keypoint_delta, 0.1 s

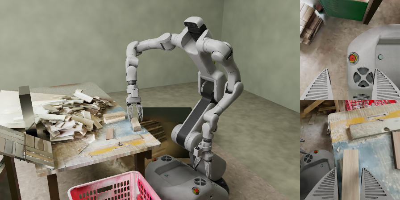R -97 800 1795, 10 91 -41, -97 1 -23, 65. L 350 1143 1673, -11 99 -8, -59 0 81, 119. Base. Camera 854, 0 34 94, 100 0 0

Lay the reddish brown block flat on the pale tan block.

R497479498504500501495500499 L500500500503500496497500504 B500500500
